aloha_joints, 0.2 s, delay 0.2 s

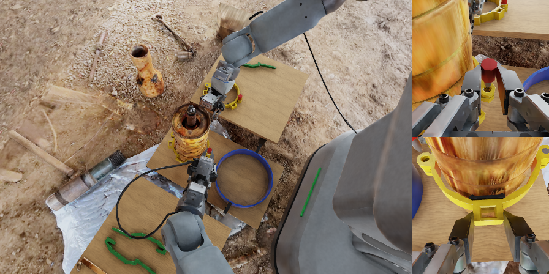R joints -17 50 -56 69 24 4 -38, 438 -60 137, 6 68 -73, 100 0 8, 30. L joints 59 -52 9 -83 -11 -10 41, 362 19 179, 22 -86 -47, -97 -21 -7, 15. Camera 255 238 917, 18 -32 -93, -87 -49 0
[1.031, -0.903, 0.161, -1.446, -0.186, -0.171, 0.716, 0.15, -0.303, 0.873, -0.980, 1.209, 0.425, 0.078, -0.658, 0.30]

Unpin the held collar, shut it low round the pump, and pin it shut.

[1.026, -0.921, 0.166, -1.403, -0.189, -0.209, 0.720, 0.00, -0.303, 0.881, -0.974, 1.215, 0.431, 0.085, -0.655, 0.00]
